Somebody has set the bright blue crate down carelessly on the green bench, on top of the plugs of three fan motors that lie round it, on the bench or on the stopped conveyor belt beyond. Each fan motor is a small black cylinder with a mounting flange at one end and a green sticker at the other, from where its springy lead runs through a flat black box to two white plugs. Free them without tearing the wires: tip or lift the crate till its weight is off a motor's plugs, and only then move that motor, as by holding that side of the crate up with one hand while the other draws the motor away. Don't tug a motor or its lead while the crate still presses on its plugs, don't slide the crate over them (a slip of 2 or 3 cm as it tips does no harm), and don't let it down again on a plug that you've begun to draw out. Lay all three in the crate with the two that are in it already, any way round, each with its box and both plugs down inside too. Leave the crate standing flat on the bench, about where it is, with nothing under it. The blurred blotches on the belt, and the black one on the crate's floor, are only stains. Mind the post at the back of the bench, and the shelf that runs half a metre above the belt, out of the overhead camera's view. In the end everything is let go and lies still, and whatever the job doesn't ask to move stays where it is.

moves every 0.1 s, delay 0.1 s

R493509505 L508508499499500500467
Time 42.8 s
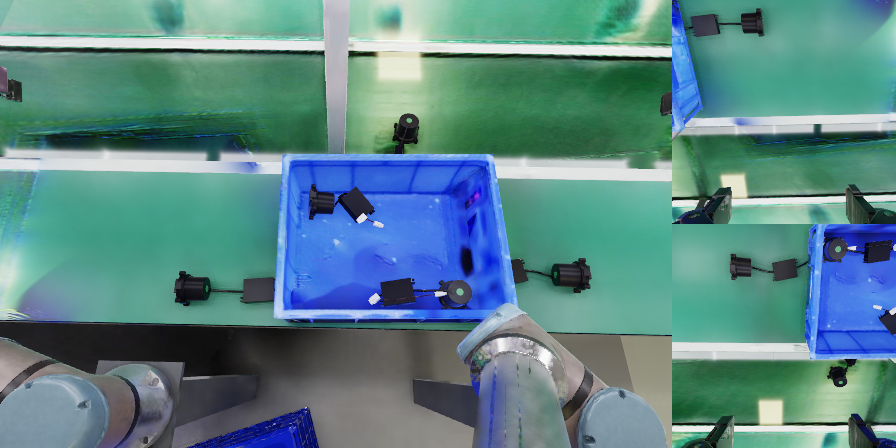C568 R607593326499590545400498501088 L394592330502589545400500505088

R486519510499500500500 L516515498497500500467
R472537520497500500500 L532530496495499500467
R461552529496500500500 L545543494493499500490
R451566536495500500500 L557554492491499500477
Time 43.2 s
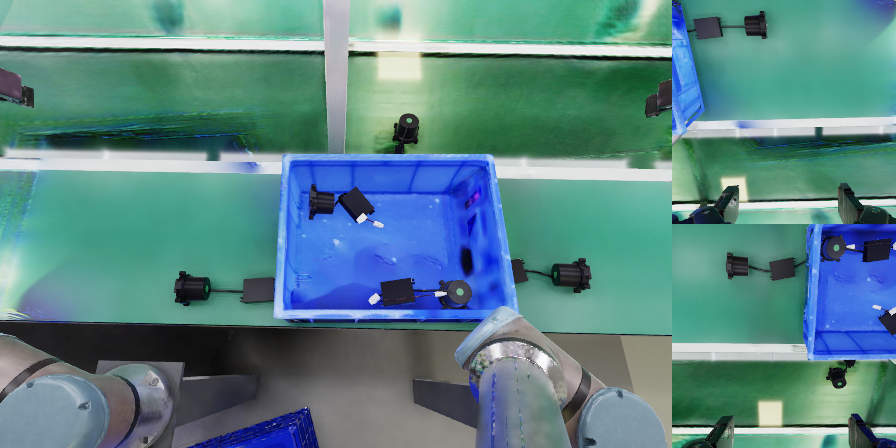C568 R603599329499590543400498501088 L399597330502591542400500504064

R444575541494500499500 L566562491490499500491
R439580543494501499500 L571567490489499500500
R437583544494501499500 L574570489488499500500
R435584544494501499500 L575572489488498500500
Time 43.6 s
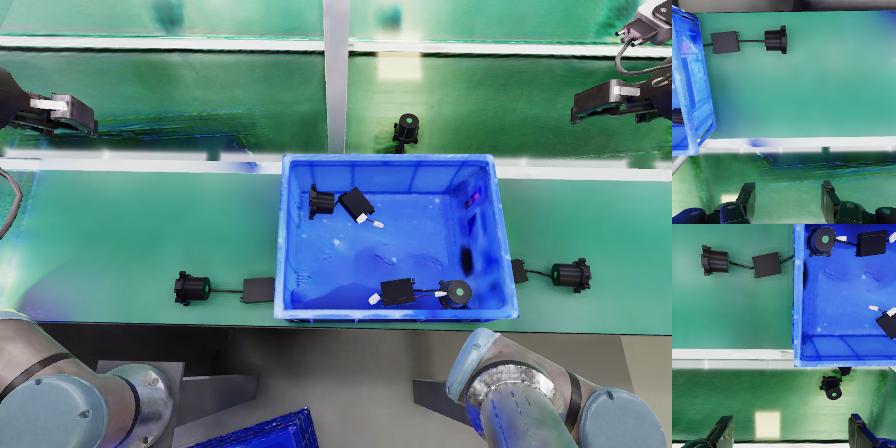C568 R592614338499592539400499501088 L413609328502593536400500504055

R434585544494501499500 L576572489488498500500
R434586544494500499500 L576573489488498500500
R434586545494500499500 L576573489488499501500
R435586545494500500500 L576573488488499501500
